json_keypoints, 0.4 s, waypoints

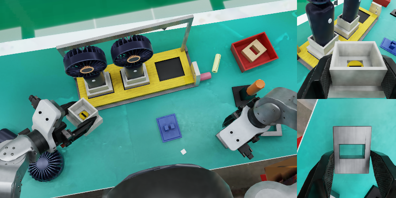R 151 -201 43, -13 29 -95, 89 45 1, 42. L 248 132 123, 49 -74 -46, -77 -61 16, 49. Camera 98 16 731, 24 -4 -97, -17 -99 0
{"right": {"points": [166.9, -235.6, 156.5, 123.1, -214.5, 42.5, 178.6, -186.7, 43.2]}, "left": {"points": [189.1, 220.9, 178.6, 221.3, 111.1, 128.4, 275.0, 153.7, 117.7]}}

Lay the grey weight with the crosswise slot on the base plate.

{"right": {"points": [190.1, -154.8, 170.4, 169.4, -135.4, 53.4, 178.6, -117.9, 56.3]}, "left": {"points": [189.1, 221.1, 178.4, 237.4, 124.0, 125.1, 259.0, 141.1, 120.8]}}
